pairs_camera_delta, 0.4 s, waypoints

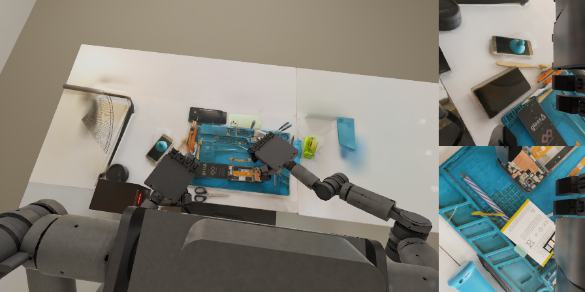R 195 96 1003, 11 55 83, -10 83 -54, 72, tips -106 -35 153, -141 -110 151, -121 -132 153, -51 -80 42, -35 -101 41. L -150 125 888, -25 19 95, -10 -98 17, 76, tips -107 43 150, -142 125 146, -117 143 148, -47 84 40, -29 104 40. Camera 1035, 0 -30 -96

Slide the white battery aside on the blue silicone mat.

R: position x=+24 y=-2 z=+1 rotation rx=+0.7 ry=+0.1 rz=+0.1 grip=-2 thumb thumb_x=+0 thumb_y=+0 thumb_z=+0 middle middle_x=+0 middle_y=+0 middle_z=+0 little little_x=+0 little_y=+0 little_z=-1 | L: position x=-1 y=+1 z=+2 rotation rx=+0.0 ry=+0.1 rz=+0.0 grip=-1 thumb thumb_x=+0 thumb_y=+0 thumb_z=+0 index index_x=+0 index_y=+0 index_z=+0 middle middle_x=+0 middle_y=+0 middle_z=+0 ring ring_x=+0 ring_y=+0 ring_z=+0 little little_x=+0 little_y=+0 little_z=+0
